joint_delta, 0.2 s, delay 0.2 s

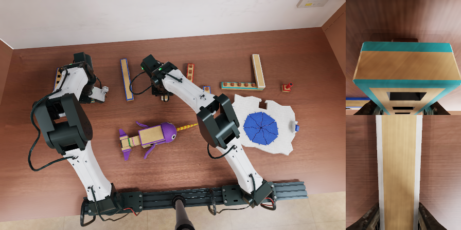R joints 35 146 126 -58 9 36, 455 44 14, 26 -1 -97, -2 -100 0, 31. L joints 10 133 101 -52 -32 101, 437 422 26, -3 54 -84, -100 -2 2, 31. Camera 72 31 786, 32 -2 -95, -7 -100 0

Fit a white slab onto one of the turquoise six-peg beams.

R499470521474479498469 L497460537450521482469
